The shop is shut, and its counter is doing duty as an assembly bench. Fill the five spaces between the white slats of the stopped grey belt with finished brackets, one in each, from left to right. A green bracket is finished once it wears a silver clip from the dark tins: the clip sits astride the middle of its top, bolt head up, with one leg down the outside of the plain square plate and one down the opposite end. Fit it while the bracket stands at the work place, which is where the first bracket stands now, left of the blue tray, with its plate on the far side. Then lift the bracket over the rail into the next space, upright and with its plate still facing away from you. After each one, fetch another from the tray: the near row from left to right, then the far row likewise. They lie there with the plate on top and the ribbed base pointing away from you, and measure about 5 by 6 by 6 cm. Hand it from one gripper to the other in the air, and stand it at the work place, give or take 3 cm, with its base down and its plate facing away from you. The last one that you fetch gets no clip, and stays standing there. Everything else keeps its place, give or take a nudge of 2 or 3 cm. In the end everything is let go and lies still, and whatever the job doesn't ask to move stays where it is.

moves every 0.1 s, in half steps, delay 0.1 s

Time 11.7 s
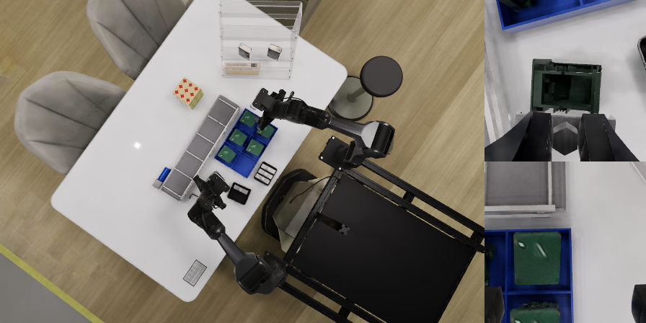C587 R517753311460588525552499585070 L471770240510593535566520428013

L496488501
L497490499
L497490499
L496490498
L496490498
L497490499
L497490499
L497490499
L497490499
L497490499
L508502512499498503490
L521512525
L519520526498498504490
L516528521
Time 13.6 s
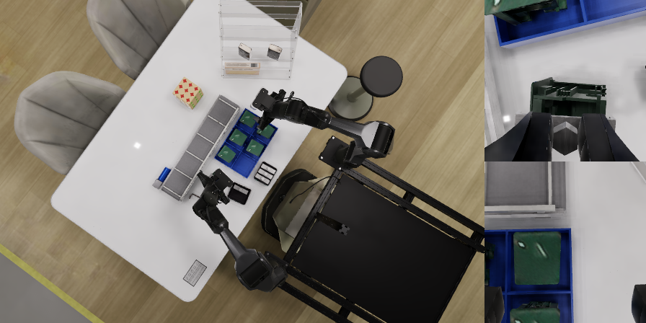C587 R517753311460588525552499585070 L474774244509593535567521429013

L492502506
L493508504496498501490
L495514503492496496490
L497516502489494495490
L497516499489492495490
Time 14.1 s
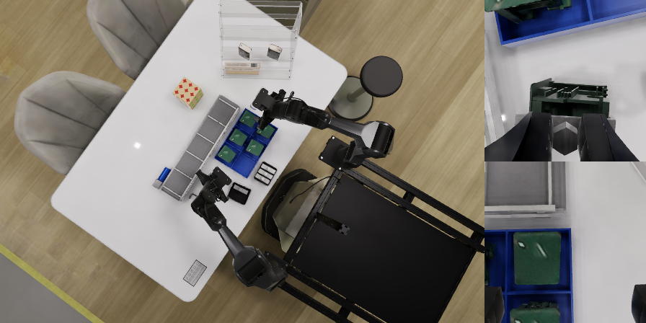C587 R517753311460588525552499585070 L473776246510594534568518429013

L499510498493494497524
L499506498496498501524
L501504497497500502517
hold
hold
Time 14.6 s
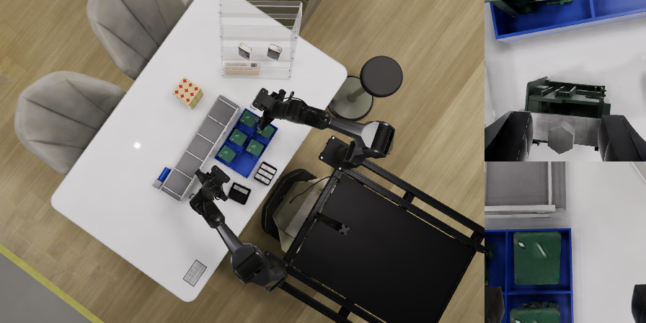C587 R517753311460588525552499585070 L472778246511594531571514431035

hold
hold
L500472500503498505500
L500442500507496507500
L498442501512482507500
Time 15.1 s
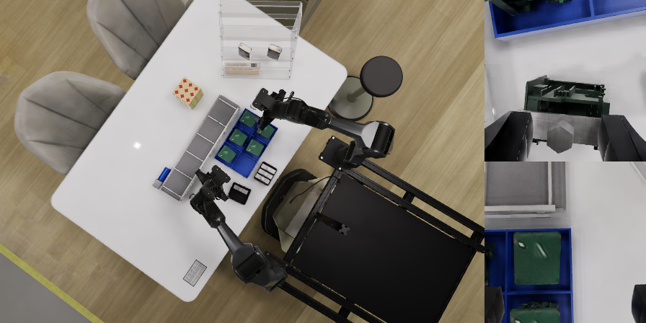C587 R517753311460588525552499585070 L472777246510595531571515431035

L497452502512470504500
L497476499512460500500
L498496497509456496500
L498502497509454496532
L494500499509454496532
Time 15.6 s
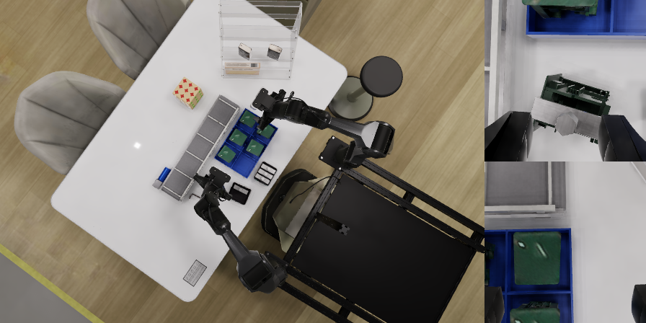C587 R517753311460588525552499585070 L473770245502593538584518450042

L494498499512454497518
L494498499512454497500
L493500500511454498500
L493498500511454498500
L490498499511454498500
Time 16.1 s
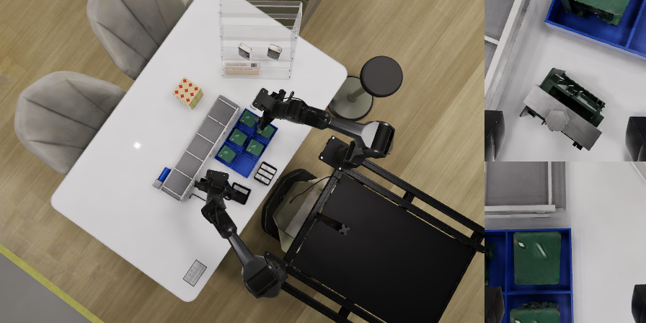C587 R517753311460588525552499585070 L474771244494591541597516480067

L490498499512454500500
L490498499512454500500
L490496499513454501500
L488496500513454501500
L488496500513456501500
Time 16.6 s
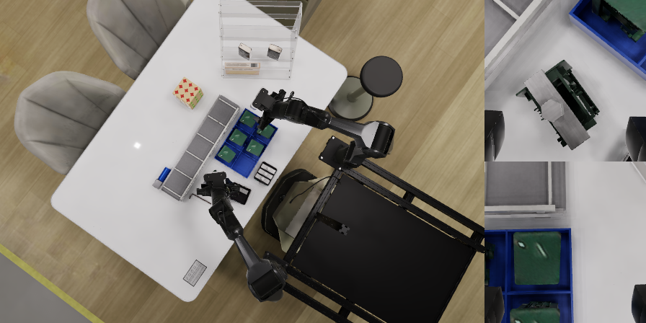C587 R517753311460588525552499585070 L474771243484590541598512513067

L489496502513456501500
L489496502513458501500
L489494502513458501500
L487494502513458501500
L488496500511460502500
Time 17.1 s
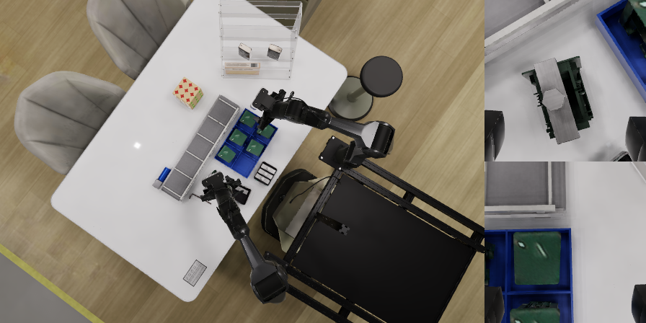C587 R517753311460588525552499585070 L475771242475589538589507544067

L489496498511460502500
L489498498508468504500
L489498498505474504500
L490498499503486505500
L490498499502496506500
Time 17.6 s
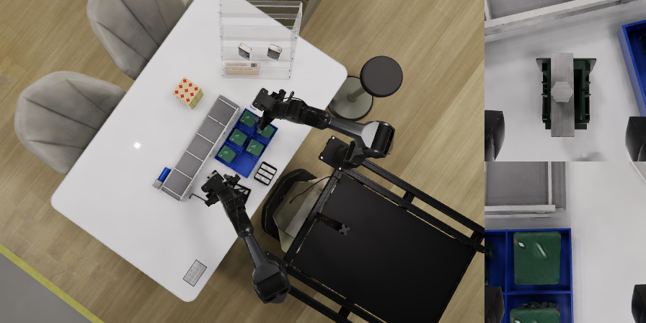C587 R517753311460588525552499585070 L475771241468588534574502567067

L488496500501502509500
L487498502499504510500
L487498502499504510500
L487498502499504510500
L489498502499506510500
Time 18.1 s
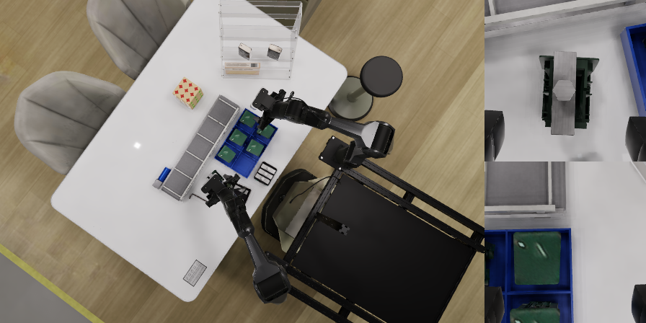C587 R517753311460588525552499585070 L475771241467588533572501569067

L489498502499506510500
L489498502499506510500
L487498502499506510500
L487498502499506510500
L487498502499506510500
L487498502499506510500
L481516510500506507500
L474536519501504504500
L472548523501502502500
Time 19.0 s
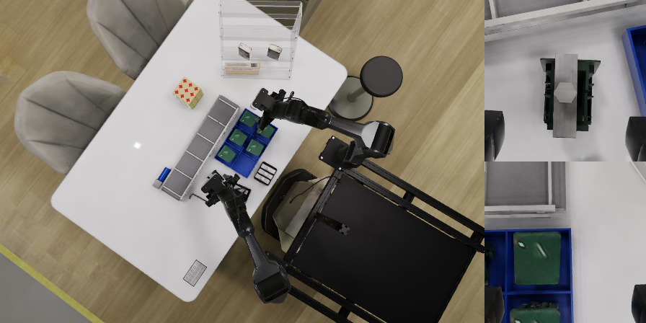C587 R517753311460588525552499585070 L475772241466588534573502568067

L472554523503500501500
L472544523
L474536522
L475532521
L475528521
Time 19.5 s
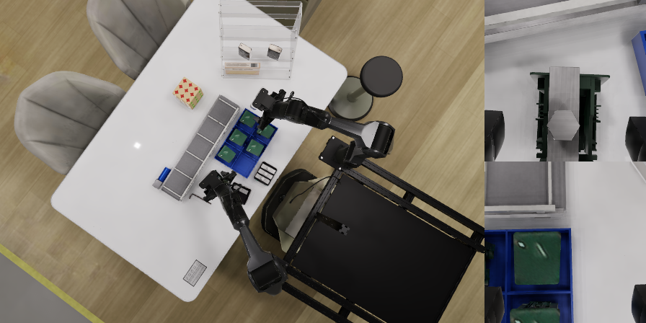C587 R517753311460588525552499585070 L472782244467588533573501568067

L475522521503502505500
L477518523503502505500
L481508518503502505500
L484500513505500504500
L487492509505500504468
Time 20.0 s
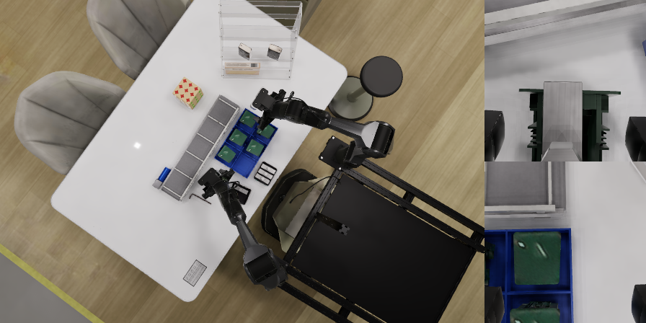C587 R517753311460588525552499585070 L470788246467589533574502568067

L487490509505500504468
L488492508505500504482
L488492508505500504486
L488492508505500504486
L488492508505500504486
L492466506
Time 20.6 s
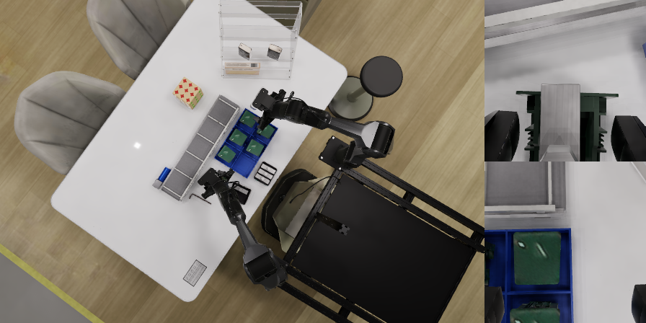C587 R517753311460588525552499585070 L469788247467588533574502568050

L494440502
L483406497502494503490
L474378493502490503490
L454406485501482502490
L445444479501478502490
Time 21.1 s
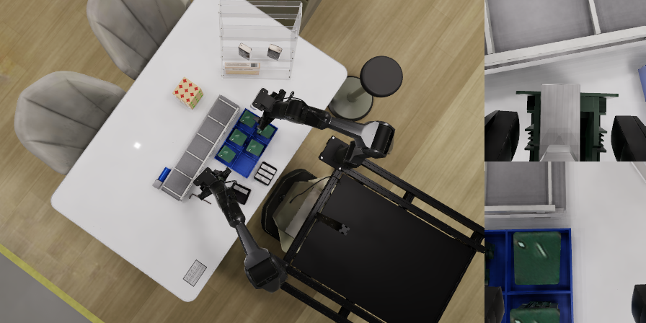C587 R517753311460588525552499585070 L465776247464587533571503571050

L444478477498478501490
L451492480498480501490
L462496487497486502490
L469494489498488501490
L472490490499490503490
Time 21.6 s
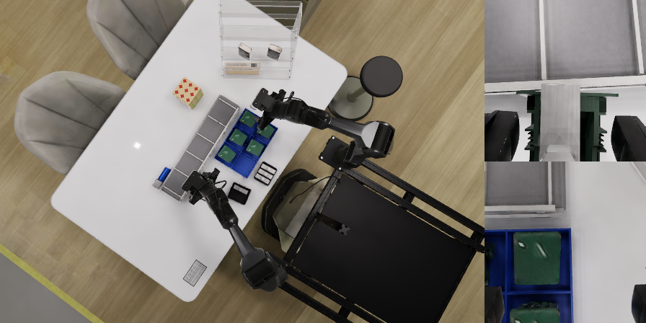C587 R517753311460588525552499585070 L456772243460587527561503579050

L475488490499492503490
L477488491499492503490
L478488493499494503490
L478488493499492503490
L477488491498492504490
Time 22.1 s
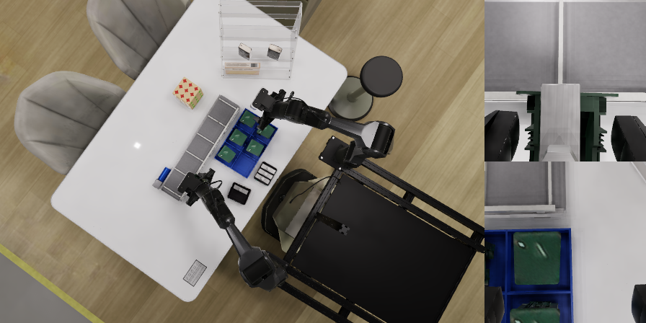C587 R517753311460588525552499585070 L452772242458587525557503582050

L483488492499494503490
L489488495
L493490497
L496490498
L496490498
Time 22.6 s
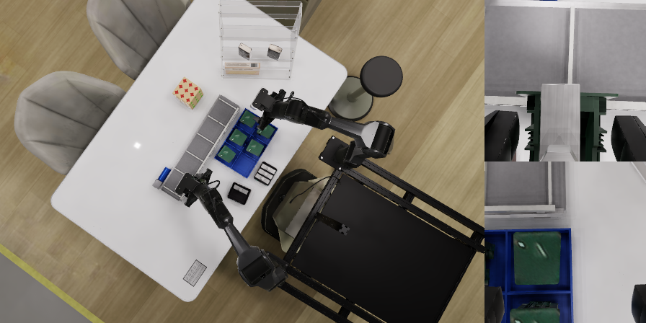C587 R517753311460588525552499585070 L450772242457587524554504584050

L496490498
L496490498
L496490498
L496490498
L496490498
L497492499
L499494498
L500496500
hold
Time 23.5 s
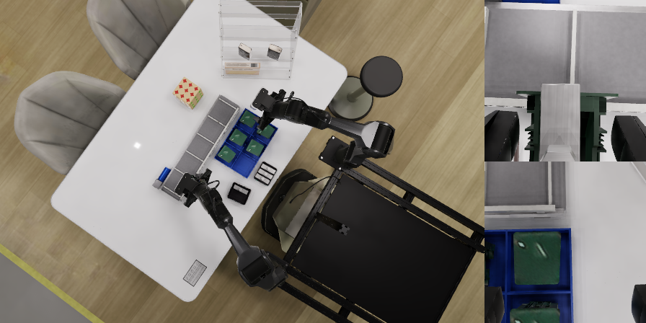C587 R517753311460588525552499585070 L450771241457587523554504584050

L500496500
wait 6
L483496499499500498490
L467496500499500496490
L442496502502500492490
L427504505502502489490
L444510506502502492490
L442508507502502492490
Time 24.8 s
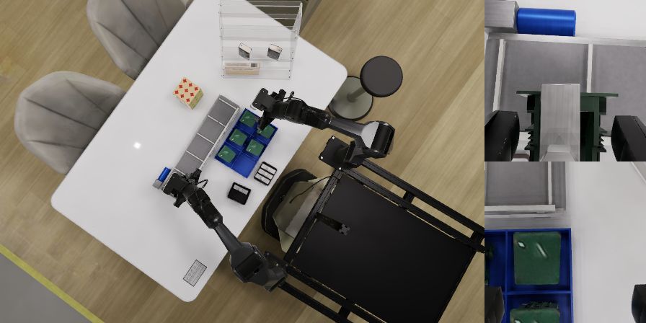C587 R517753311460588525552499585070 L439769242458588524553502585050

L436502511504502492490
L451498513504504492490
L468518509506504494490
L482536509505502497490
L493546512
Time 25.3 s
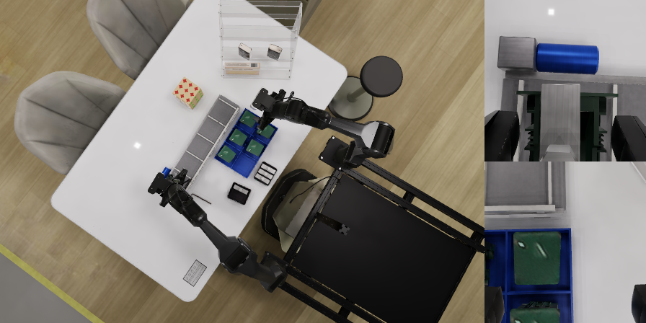C587 R517753311460588525552499585070 L428771242461589524554501584050

L499546513506502498490
L501540509
L503532508
L503526508
L503522508
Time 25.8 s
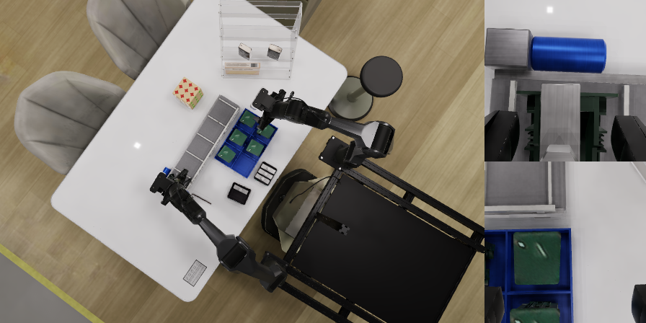C587 R517753311460588525552499585070 L427779242461589524554500584050

L503516508
L502510506
L502504506504498499514
L503502505504498499514
L504502507504498499510
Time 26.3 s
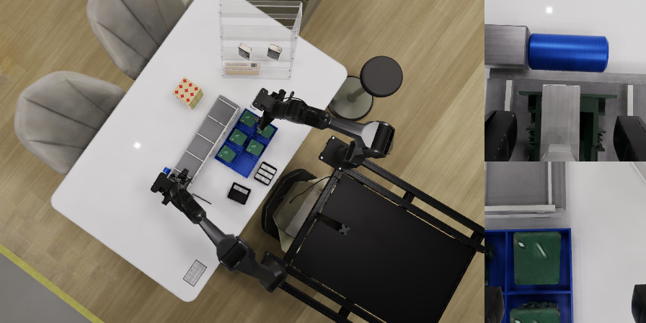C587 R517753311460588525552499585070 L427781243461589525554500584057

L504502507
L506502506
L506504506
L518482498
L528460491
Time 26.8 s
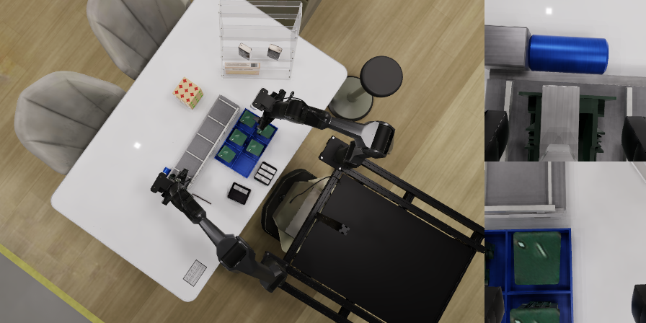C587 R517753311460588525552499585070 L427781243461589525553500585062

R500510481498500497500 L541438485503502498500
R497524463497498495500 L547426481
R496538443494498492500 L556436480501508497500
R496550433494498487500 L563448480499512496500
R495546441495498489500 L558468483500514493500
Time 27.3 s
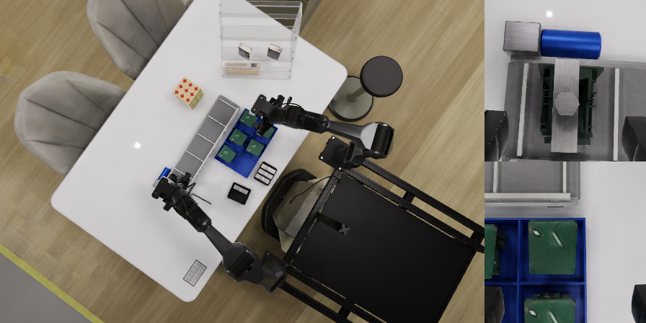C587 R517756304461589523550499586070 L433768238460588526554500584062

R495550438495498489500 L560482482501520494517
R496554433494498487500 L562492481502526496517
R497552437495500489500 L557498481502526496509
R496548440495500489500 L553498486503526498500
R497544449496500491500 L547500488505522497500
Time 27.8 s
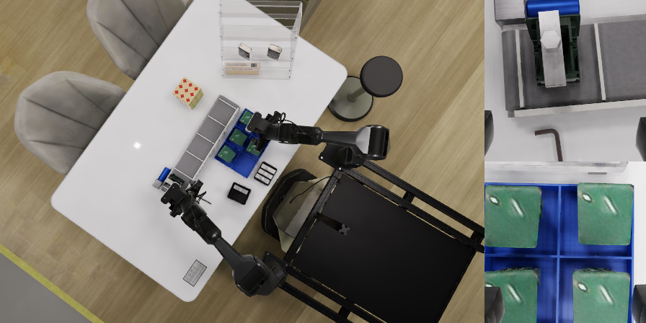C587 R515763291465592519549500587070 L444762233465589530566500575079

R497538456498498489500 L541504490505520497500
R500536464499498491500 L536508493504516495500
R502530474500500493500 L528510498504512495500
R504526481500500493500 L524512501504508495500
R502524484500500493500 L523514502503506493500
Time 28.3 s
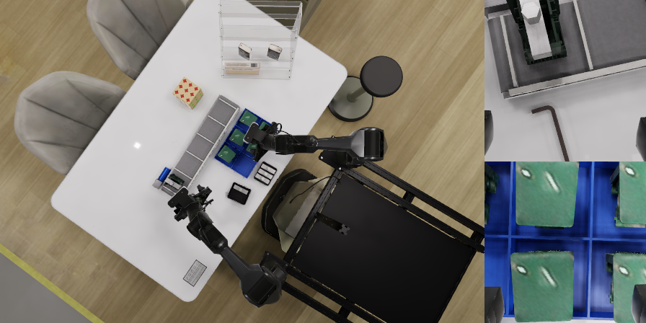C587 R514767282468593517548500588070 L450759229468588535575501566079

R502524484500500493500 L520514501503506493500
R503524486500500493500 L521514503504506492500
R503522486500500493500 L523516502504506492500
R503522486500500493500 L523516502504506492500
R503520491500500493500 L518518502503504493500
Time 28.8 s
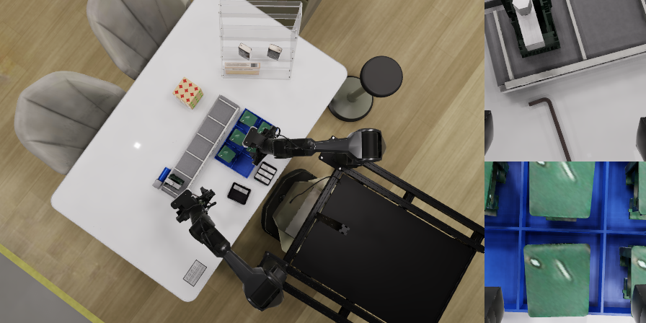C587 R514769279469594516547500588070 L453758228470588536578501563079

R504516495 L512518507503502493500
R504514499 L508518509504500492500
R506512501 L508520509504500492500
R506512501 L508520509504500492500
R506512501 L508520509504500492500
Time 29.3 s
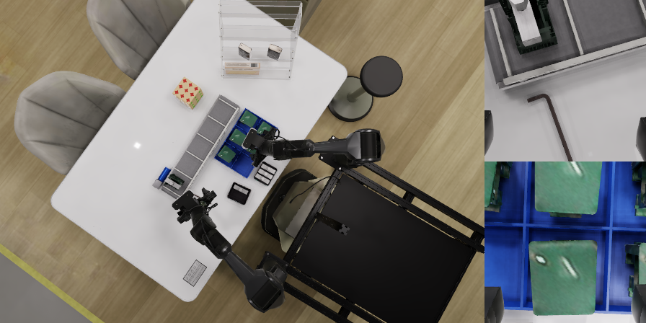C587 R514770277470594516547500588070 L454758227471588536579501561079

R506512501 L507518510503500493500
R506512501 L507518510503500493500
R506512501 L507518510504500492500
R504510502 L507518510504500492500
R504508502 L507518510504500492500
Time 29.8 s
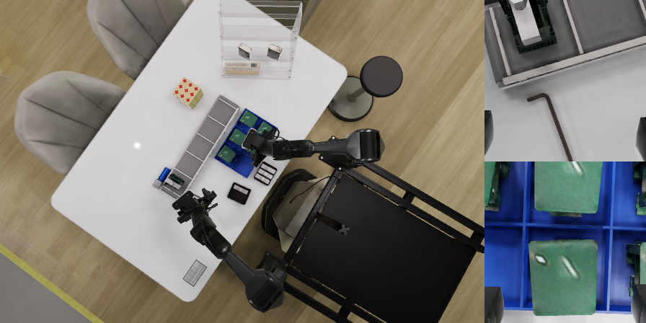C587 R514771277471594516547500588070 L454758227471588537579501561079

R504504502 L507518510504498492500
R504502502 L507518510503498493500
R504502502 L507518510503498493500
R504502502 L508518512503500493500
R504502502 L507518510503500493500
R504502502 L507518510503498493500
L507518510503498493500
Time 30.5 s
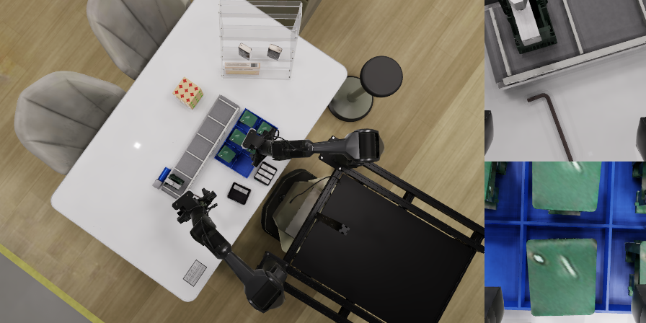C587 R514772278471594516547499588070 L454758227471588537579501561079

L507518510503498493500
R492518503501502504500 L506518508503500493500
R482534505500502507500 L506518508503500493500
R476548507499502510500 L506518508503500493500
R474554508499500510500 L507518510503500493500
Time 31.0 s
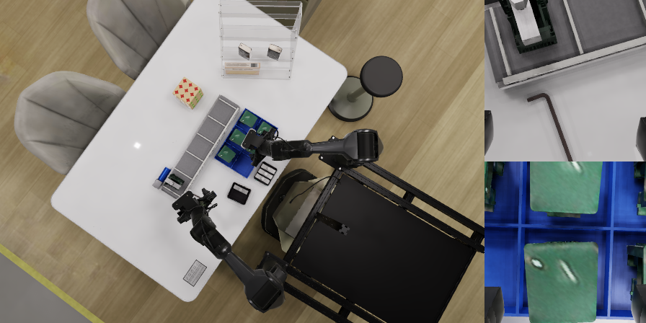C587 R513775278470594516548499588070 L454758227471588537579500561079

R477548508500500507500 L508518512503500493500
R479542512 L507518510503500493500
R482534512 L507518510503500493500
R483528511 L507518510503500493500
R488516508 L507518510503500493500
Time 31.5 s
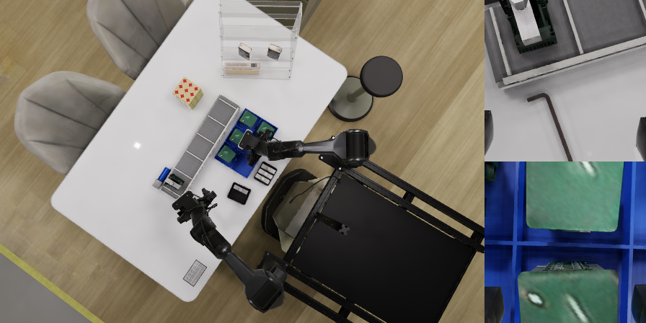C587 R510785279469594517547500588070 L454758227471588537579500561079

R493506504 L507518510503500493500
R496500505498502504465 L507518510503500493500
R498498504498502504465 L506516508501500494500
R497496502499500503478 L503514505
R497498502499500503486 L501512502
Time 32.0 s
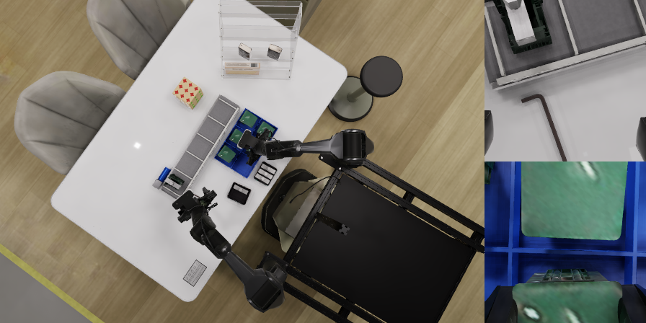C587 R509786279468593517548500588050 L454759228472588538579499561079

R497498502498500504486 L501510502
R497498502498500504486 L501510502
R498470501 L502510503
R498442501 L502510503
R498416501 L502510503
R496394501497502507490 L501510502
R493396500497502507490 L501510502
R492402491487508506490 L501508502
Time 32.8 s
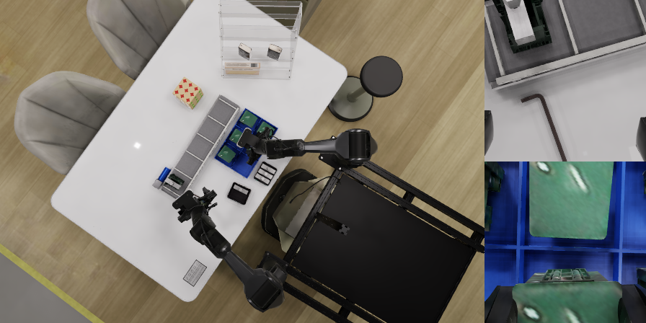C587 R509777280469594517548500588050 L454759228473588538579498561079

R489404483477512505490 L501508502
R485428474466520503490 L501506502
R484452468461524502490 L503506501
R481468464456526503490 L503506501
R480476463455528501490 L503504501
